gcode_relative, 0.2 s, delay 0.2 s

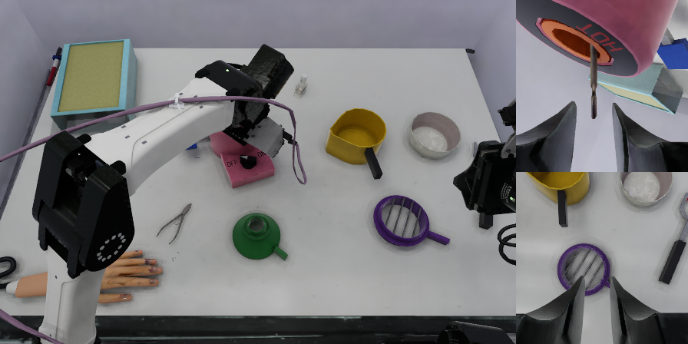R 249 -317 220, 82 8 -57, 10 -100 0, 21. L 459 92 153, 59 19 -79, -73 55 -41, 32. Camera -35 16 727, 51 -1 -86, -1 -100 1

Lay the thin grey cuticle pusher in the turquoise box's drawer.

T1 G91 G1 X0.0 Y0.0 Z0.0 A0.0 B0.0 C0.0 S22.0
T2 G91 G1 X0.0 Y0.0 Z0.0 A0.0 B0.0 C0.0 S30.8
